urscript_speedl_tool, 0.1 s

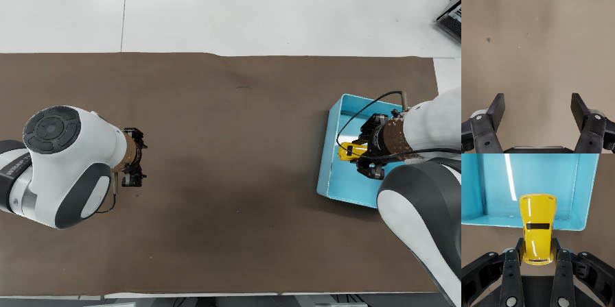R 314 539 85, 4 100 1, -16 2 -99, 43. L -230 637 72, -1 100 -1, -3 1 100, 76. Camera 758, 2 99 15, 100 -2 0

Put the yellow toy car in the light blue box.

speedl(in_tool([0.208, -0.075, 0.122, 0.02, 0.01, 0.02]), a=5) # right
rq_move(246) # right
speedl(in_tool([0.000, 0.000, 0.000, 0.00, 0.00, 0.00]), a=5) # left
rq_move(33) # left
